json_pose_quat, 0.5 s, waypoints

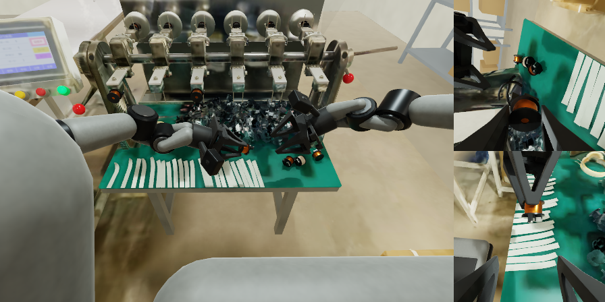R 472 -64 145, -2 83 -55, 99 8 7, 53. L 467 31 128, 9 -88 -46, -21 43 -88, 29. Base. Camera 62 61 534, 70 1 -71, 0 -100 -1
{"right": {"position": [0.472, -0.064, 0.145], "rotation": [0.325, -0.586, -0.657, -0.345], "gripper": 0.053}, "left": {"position": [0.467, 0.031, 0.128], "rotation": [0.014, 0.114, -0.846, 0.521], "gripper": 0.029}, "base": [0.000, 0.000, 0.000]}

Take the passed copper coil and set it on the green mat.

{"right": {"position": [0.472, -0.056, 0.142], "rotation": [0.343, -0.604, -0.629, -0.349], "gripper": 0.054}, "left": {"position": [0.469, 0.022, 0.125], "rotation": [0.044, 0.109, -0.841, 0.528], "gripper": 0.000}}
